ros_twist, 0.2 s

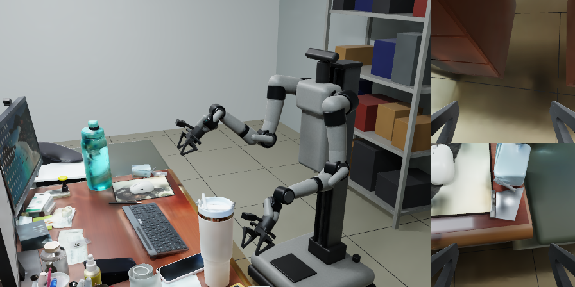R 605 -269 116, 68 -21 -71, -29 -96 0, 89. L 593 281 -103, 73 13 -67, 0 -98 -20, 89. Base. Camera 1411 1427 828, -47 -81 -34, -86 50 0

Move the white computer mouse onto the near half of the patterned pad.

right_twist: {linear: {x: 0.000, y: 0.000, z: 0.000}, angular: {x: 0.00, y: 0.00, z: 0.00}}
right_gripper: {position: 0.089}
left_twist: {linear: {x: 0.000, y: 0.000, z: 0.000}, angular: {x: 0.00, y: 0.00, z: 0.00}}
left_gripper: {position: 0.089}
cmd_vel: {linear: {x: 0.048, y: -0.002}, angular: {z: 0.06}}
